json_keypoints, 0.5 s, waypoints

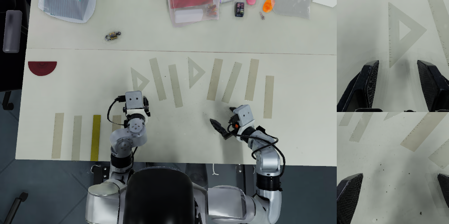R 232 -202 46, 60 52 -61, 46 -85 -27, 84. L 293 85 35, 73 6 -69, 8 -100 -1, 44. Camera 135 -2 857, 14 -2 -99, -2 -100 2
{"right": {"points": [160.0, -264.3, 118.6, 208.1, -158.0, 59.5, 256.1, -246.0, 31.8]}, "left": {"points": [206.3, 77.7, 117.6, 295.8, 53.4, 35.0, 290.8, 117.4, 35.7]}}

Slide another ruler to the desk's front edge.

{"right": {"points": [160.0, -264.3, 118.7, 208.1, -158.0, 59.6, 256.0, -245.9, 31.8]}, "left": {"points": [238.8, 51.2, 122.3, 330.0, 30.0, 40.6, 321.7, 94.2, 40.2]}}
